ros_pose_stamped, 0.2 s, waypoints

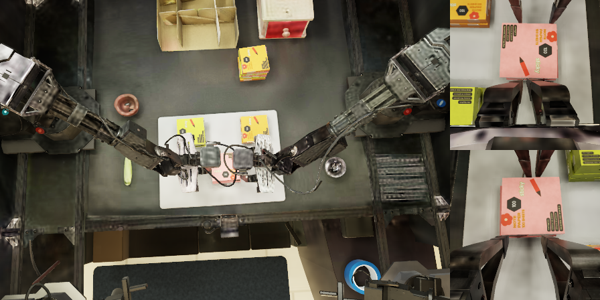R -175 -46 49, 1 57 -82, 100 -1 1, 40. L -162 52 46, 2 -55 -83, -100 -3 -1, 4. Camera -312 13 1002, 20 -1 -98, -5 -100 0
right_pose: {position: {x: -0.1747, y: -0.0457, z: 0.0487}, orientation: {x: -0.678, y: -0.673, z: -0.214, w: 0.205}}
right_gripper: {position: 0.0403}
left_pose: {position: {x: -0.1617, y: 0.0518, z: 0.0456}, orientation: {x: 0.688, y: -0.666, z: 0.210, w: 0.199}}
left_gripper: {position: 0.0038}

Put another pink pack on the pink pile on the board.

right_pose: {position: {x: -0.1708, y: -0.0406, z: 0.0432}, orientation: {x: -0.676, y: -0.673, z: -0.218, w: 0.206}}
right_gripper: {position: 0.0399}
left_pose: {position: {x: -0.1619, y: 0.0401, z: 0.0516}, orientation: {x: 0.685, y: -0.660, z: 0.221, w: 0.216}}
left_gripper: {position: 0.0032}
